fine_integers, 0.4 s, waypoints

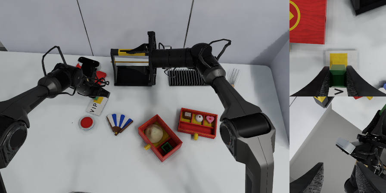R 488 31 230, 15 94 -29, -81 -5 -58, 40. L 454 173 73, 32 -11 -94, -31 -95 0, 20. Camera 11 -37 827, 50 2 -87, 5 -100 0
48806,3061,23005,-16318,9764,5211,4018,45406,17282,7286,30034,-4774,5171,1961

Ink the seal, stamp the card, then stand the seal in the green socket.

48803,3066,22944,-16369,9777,5231,4058,46220,16887,7518,30042,-4787,5315,0
